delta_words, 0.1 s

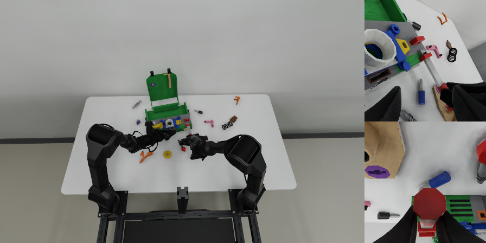R 53 934 440, -13 77 63, -98 -1 -19, 18. L -56 899 456, 78 37 51, 58 -73 -36, 49. Camera 991, 1 87 50, 100 -1 0

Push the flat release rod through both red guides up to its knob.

R left 1 away 9 tipaway 1 ccw 1 close 18 L right 0 open 1
